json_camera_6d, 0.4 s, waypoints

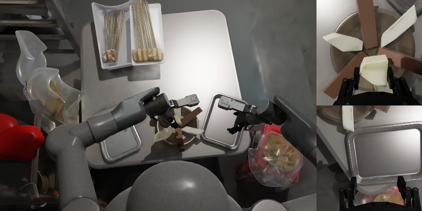R 312 68 1195, -26 17 95, 42 -86 27, 68. L 69 63 1266, 29 25 92, 37 86 -35, 44. Camera 1347, -1 -30 -95
{"right": {"position": [0.312, 0.068, 1.195], "rotation": [-0.868, -0.472, -0.153, 0.423, -0.865, 0.271], "gripper": 0.068}, "left": {"position": [0.069, 0.063, 1.266], "rotation": [0.885, -0.439, -0.155, 0.366, 0.862, -0.350], "gripper": 0.044}}

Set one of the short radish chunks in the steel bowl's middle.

{"right": {"position": [0.326, 0.069, 1.196], "rotation": [-0.874, -0.467, -0.137, 0.422, -0.867, 0.263], "gripper": 0.069}, "left": {"position": [0.081, 0.066, 1.269], "rotation": [0.866, -0.476, -0.152, 0.401, 0.844, -0.356], "gripper": 0.037}}
